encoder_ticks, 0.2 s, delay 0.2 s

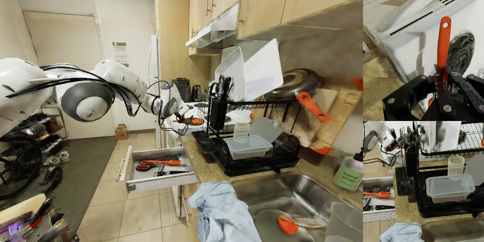R joints -13 55 24 -70 -18 160 68, 899 79 89, 61 18 -78, 64 48 61, 10. Camera 203 -505 432, 71 61 -35, 66 -75 1
1904,2677,2320,1252,1847,3868,2824,10

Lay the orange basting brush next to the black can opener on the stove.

1911,2781,2350,1383,1855,3855,2768,0
